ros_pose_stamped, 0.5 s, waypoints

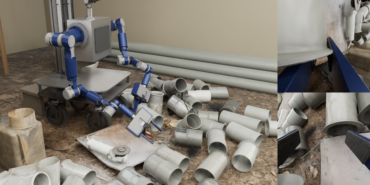R 581 -315 156, 76 13 -63, -34 -75 -57, 86. L 376 -119 206, -10 -65 -75, -31 -70 64, 14. Camera 999 -1733 967, -33 88 -34, 94 35 0
right_pose: {position: {x: 0.5812, y: -0.3149, z: 0.1564}, orientation: {x: -0.856, y: 0.288, z: -0.377, w: 0.205}}
right_gripper: {position: 0.0856}
left_pose: {position: {x: 0.3762, y: -0.1194, z: 0.2057}, orientation: {x: 0.922, y: -0.164, z: 0.011, w: 0.351}}
left_gripper: {position: 0.0144}

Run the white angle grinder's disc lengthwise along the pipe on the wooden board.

right_pose: {position: {x: 0.5799, y: -0.3146, z: 0.1536}, orientation: {x: -0.858, y: 0.286, z: -0.375, w: 0.204}}
right_gripper: {position: 0.0859}
left_pose: {position: {x: 0.3417, y: -0.1565, z: 0.1853}, orientation: {x: 0.916, y: -0.111, z: -0.009, w: 0.386}}
left_gripper: {position: 0.0000}
